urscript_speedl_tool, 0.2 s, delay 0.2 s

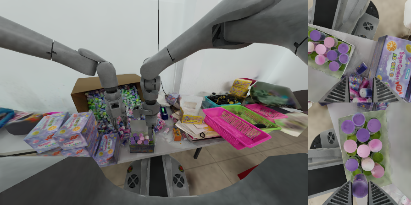R -17 453 370, 0 100 0, 10 0 100, 28. L -203 402 386, 0 100 -1, -90 0 -44, 42. Base. Camera 603, 0 50 86, 100 0 0

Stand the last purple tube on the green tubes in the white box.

speedl(in_tool([-0.001, -0.002, 0.013, 0.01, 0.04, -0.01]), a=5) # right
rq_move(203) # right
speedl(in_tool([0.000, 0.000, 0.000, 0.00, 0.00, 0.00]), a=5) # left
rq_move(163) # left
set_base([0.000, 0.000, 0.00])
